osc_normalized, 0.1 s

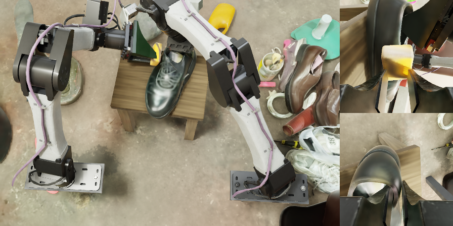R 379 -48 330, 20 -38 -90, -27 -91 32, 14. L 355 60 346, 4 -96 -29, -10 -29 95, 30. Camera -115 -15 1292, 30 2 -95, 5 -100 0

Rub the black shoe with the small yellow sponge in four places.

[0.000, 0.000, 0.000, 0.000, 0.000, 0.000, 1.00, 0.082, -0.028, -0.001, -0.006, -0.004, -0.030, 0.59]
